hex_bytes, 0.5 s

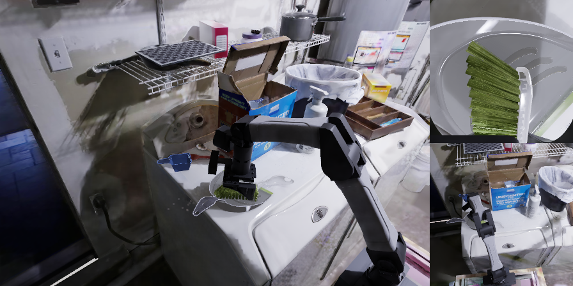R 126 594 575, -3 100 0, 11 1 99, 57. Camera 610, 1 57 82, 100 -1 0

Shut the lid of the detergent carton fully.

7F48118037E47F8806082
